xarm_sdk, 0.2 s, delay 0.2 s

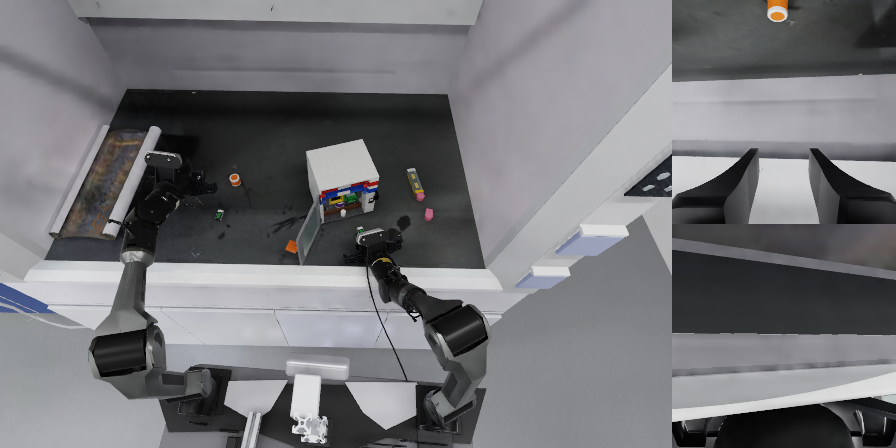R 422 -98 14, 85 31 -43, -34 94 0, 33. L 469 337 225, 91 -10 -41, 10 99 0, 37. Camera -86 -37 940, 51 2 -86, 6 -100 1
right.set_servo_cartesian([421.9, -98.1, 14.4, -179.7, 64.7, -159.8])
right.set_gripper_position(326)
left.set_servo_cartesian([469.1, 337.1, 225.4, -179.4, 66.0, 174.6])
left.set_gripper_position(370)

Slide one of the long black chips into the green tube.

right.set_servo_cartesian([425.4, -97.4, 17.4, -179.5, 65.0, -159.5])
right.set_gripper_position(322)
left.set_servo_cartesian([469.1, 337.4, 225.6, -179.3, 66.1, 174.7])
left.set_gripper_position(374)
